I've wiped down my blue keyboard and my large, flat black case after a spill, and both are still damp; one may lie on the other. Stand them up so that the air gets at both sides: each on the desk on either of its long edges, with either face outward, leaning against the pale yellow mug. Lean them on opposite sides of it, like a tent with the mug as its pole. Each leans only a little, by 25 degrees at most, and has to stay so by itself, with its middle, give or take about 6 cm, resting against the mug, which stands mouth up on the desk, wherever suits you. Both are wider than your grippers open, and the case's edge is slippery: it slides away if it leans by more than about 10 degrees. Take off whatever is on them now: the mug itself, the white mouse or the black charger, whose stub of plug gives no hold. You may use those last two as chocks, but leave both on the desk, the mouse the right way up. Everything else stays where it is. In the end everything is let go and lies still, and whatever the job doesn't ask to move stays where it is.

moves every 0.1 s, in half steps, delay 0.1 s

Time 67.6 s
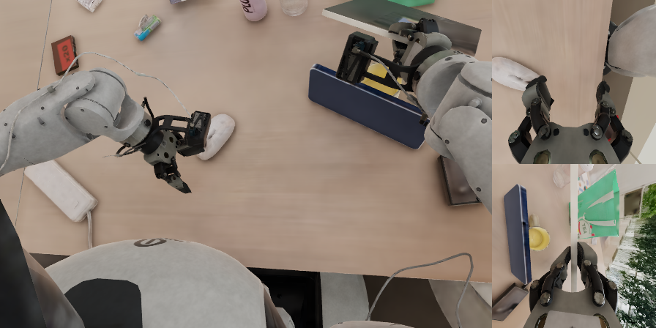C571 R529648342481560577533430563011e576619223 L426681290539585464497463407085e338608271

R511530537469506518490
R512528531469506520490
R514532525469504520490
R516536523469504520490
R514534521471504518490e486494553
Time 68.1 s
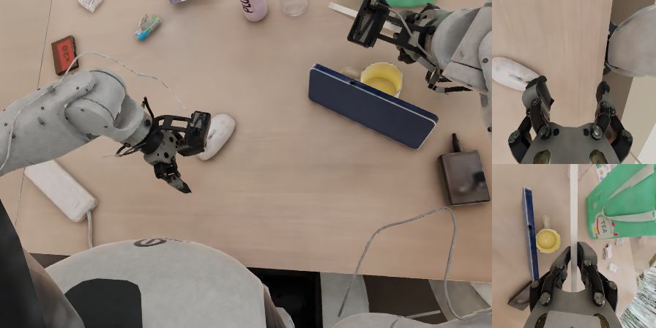C571 R531658348472577558545457578011e569627238 L426681290539585464497463407085e338608271

R511528519475504514490e490486547
R511520515481504509490
R505510512490502507490
R501510508490500507490
R502512506488500507490
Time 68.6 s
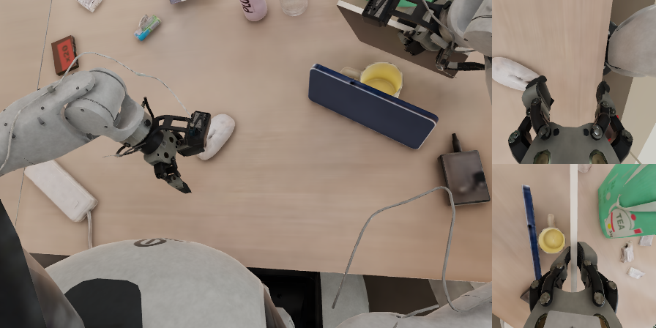C571 R534664351466582545551476583011e567626246 L426681290539585464497463407085e338608271

R505512508490502507490e498484520
R503510508490500505490e501480518
R504512506490500505490
R505510508490502505490
R502508506492500505490
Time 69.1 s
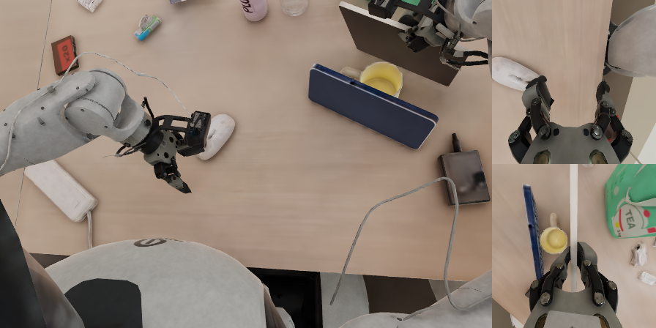C571 R535667352461585537553488584011e565624251 L426681290539585464497463407085e338608271

R500502504
Re504490500
Re506492498
hold
hold
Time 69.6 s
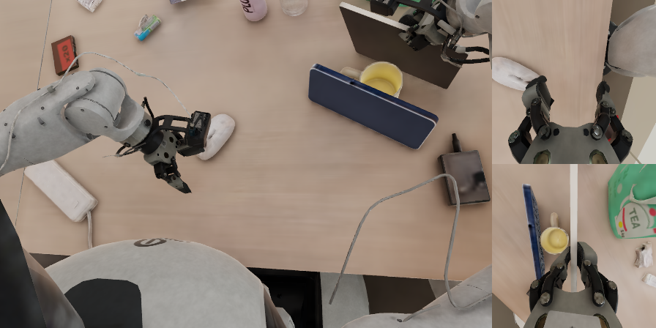C571 R535668353460585534553491584011e565623253 L426681290539585464497463407085e338608271

hold
hold
hold
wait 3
R495502492500500504490
R491506485500498506490
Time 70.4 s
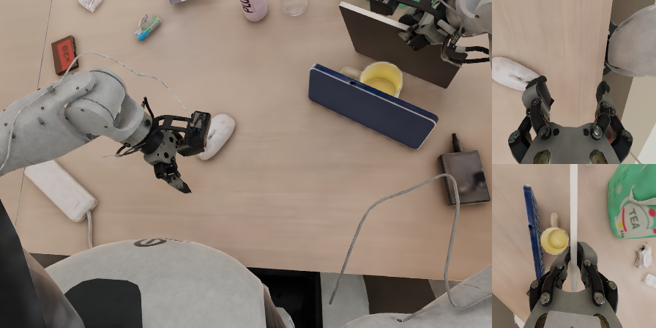C571 R535668353459585534553491585011e565623253 L426681290539585464497463407085e338608271

R488508479501498508490
R489508481501498508490
R493512488
R498514494e506492498
R498516498e504490502
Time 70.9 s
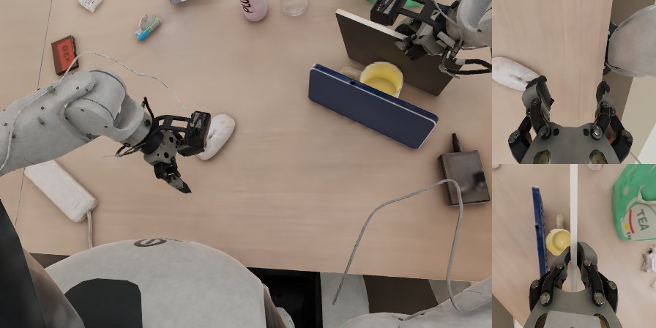C571 R533670349455582534552493585011e567623249 L426681290539585464497463407085e338608271

R502516500
R500510500
hold
R498502498498498500536
R498502498498498500536
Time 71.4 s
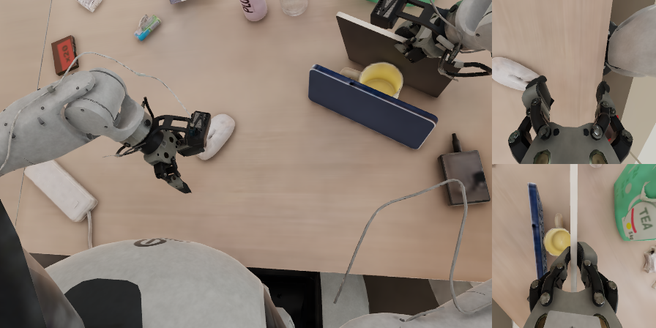C571 R533672349455582535552493585011e567622249 L426681290539585464497463407085e338608271

R498502500500500500529
R500504498500500500509
R500504498
hold
hold
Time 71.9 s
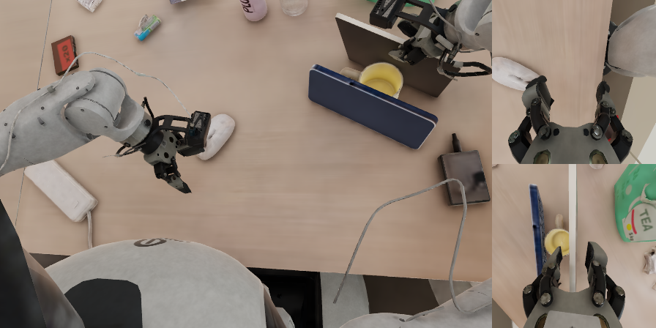C571 R533672349454582534552493585045e567622249 L426681290539585464497463407085e338608271

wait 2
R500478500
R500456500
R502438502
R504436502
R526436502
R546436502
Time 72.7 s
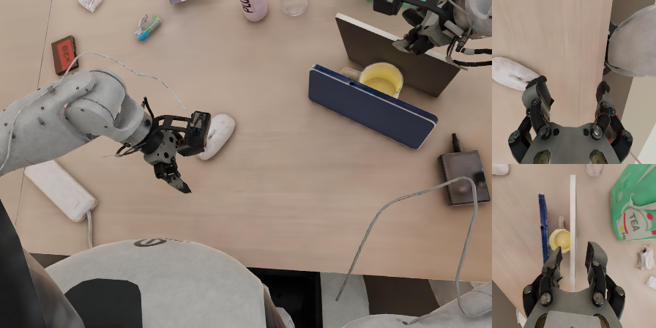C571 R533661349454582534551494586045e569618250 L426681290539585464497463407085e338608271

R564436503
R566436501e514452501
R540460503e510464501
R518484503
hold
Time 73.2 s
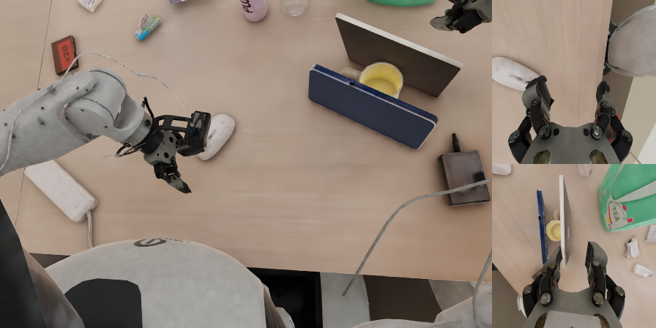C571 R546649349455582534552493585045e571610250 L426681290539585464497463407085e338608271

hold
hold
hold
hold
hold
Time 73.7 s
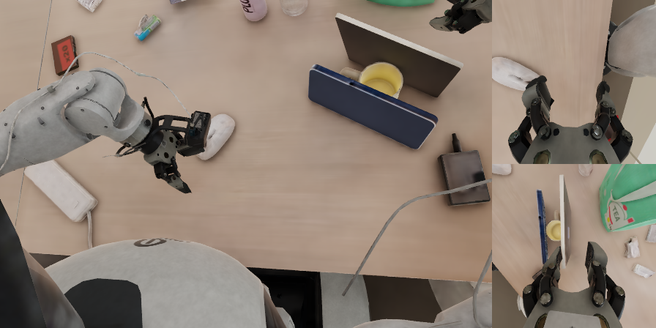C571 R545649349454582534552493585045e571610250 L426681290539585464497463407085e338608271

hold
hold
hold
hold
hold
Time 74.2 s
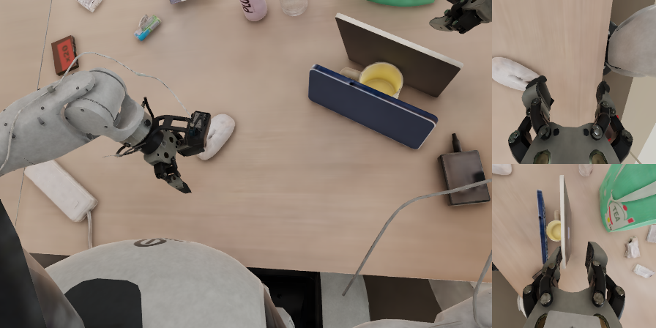C571 R545649349454582534552493585045e571610250 L426681290539585464497463407085e338608271

hold
hold
hold
hold
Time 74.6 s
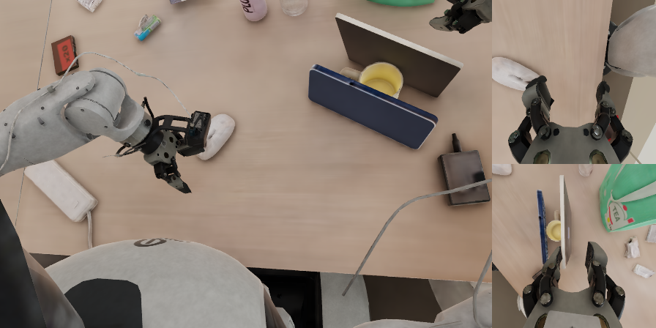C571 R545649349454582534552493585045e571610250 L426681290539585464497463407085e338608271

hold
hold
hold
hold
hold
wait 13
done
